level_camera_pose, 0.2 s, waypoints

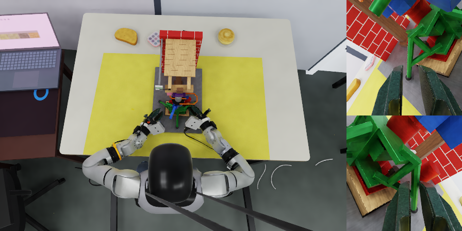R 88 964 339, -52 18 83, 51 -71 48, 10. L -49 955 313, 55 19 81, 49 72 -50, 17. Camera 1024, 1 96 30, 100 -1 0
R522741335448518583551429548010 L488739328555519581549572450017

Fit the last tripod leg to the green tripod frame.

R522740335448518583551429548017 L488739328555518581549572450017
